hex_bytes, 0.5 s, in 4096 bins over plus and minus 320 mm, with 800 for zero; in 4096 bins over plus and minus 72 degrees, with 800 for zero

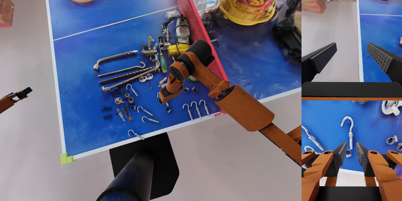R 51 600 138, -1 100 1, 88 0 47, 24. L -631 504 167, -20 71 68, 95 -2 31, 72. Base. Camera 651, -5 97 23, 100 5 0

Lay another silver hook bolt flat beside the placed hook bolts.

81D7F18207FA7F57F0A2F7FE7FC7FE80080080001A800800802
